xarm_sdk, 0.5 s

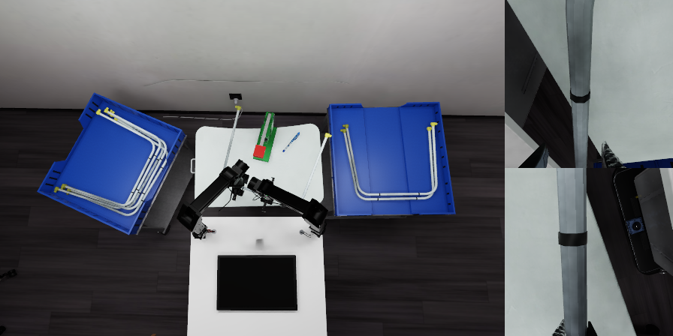R 170 -60 146, -4 -12 -99, -94 35 -1, 13. L 216 65 183, -12 -26 -96, 94 -35 -2, 36. Camera 6 3 1712, 20 1 -98, -3 -100 -2
right.set_servo_cartesian([170.4, -60.2, 146.1, -179.5, -7.4, -110.5])
right.set_gripper_position(124)
left.set_servo_cartesian([216.4, 65.2, 182.6, -178.6, 16.8, 70.0])
left.set_gripper_position(348)

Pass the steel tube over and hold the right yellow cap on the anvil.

right.set_servo_cartesian([170.3, -60.4, 145.9, -179.4, -7.4, -110.5])
right.set_gripper_position(0)
left.set_servo_cartesian([211.7, 52.1, 141.3, -179.1, 16.9, 70.0])
left.set_gripper_position(306)
